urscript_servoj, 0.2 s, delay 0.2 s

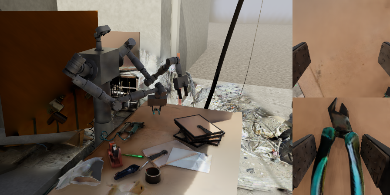R joints 152 -123 -94 -49 35 86 -67, 343 189 59, -19 48 -85, 93 37 0, 52. L joints 45 97 -82 -93 -22 111 -20, 541 284 166, 24 -9 -97, -34 -94 0, 78. Camera 939 -1676 875, -32 88 -34, 94 34 0
servoj([2.6493, -2.1461, -1.6379, -0.8480, 0.6169, 1.4924, -1.1644]) # right
rq_move(86) # right
servoj([0.7864, 1.7013, -1.4338, -1.6213, -0.3804, 1.9322, -0.3425]) # left
rq_move(0) # left

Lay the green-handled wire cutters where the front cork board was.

servoj([2.7106, -2.1793, -1.6253, -0.6584, 0.6199, 1.3649, -1.2125]) # right
rq_move(109) # right
rq_move(3) # left
